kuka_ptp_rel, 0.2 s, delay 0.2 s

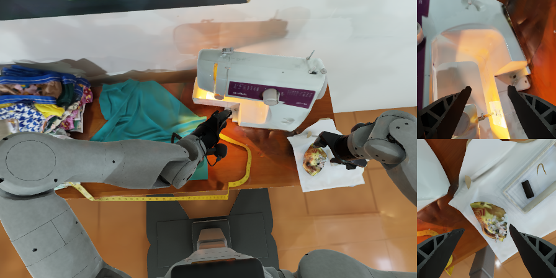R joints -54 10 41 -115 175 33 -66, 295 -378 133, 6 13 -99, -65 -75 -14, 72. L joints 162 66 -130 -119 -33 28 29, 432 -82 163, 62 -63 -46, -37 29 -88, 57. Camera 176 0 929, 24 -2 -97, -9 -100 0

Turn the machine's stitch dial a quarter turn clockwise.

R: GRIP(73.1)
L: PTP_REL {A1 1.79, A2 -1.89, A3 -2.23, A4 0.11, A5 8.65, A6 -1.24, A7 0.82}
L: GRIP(58.0)
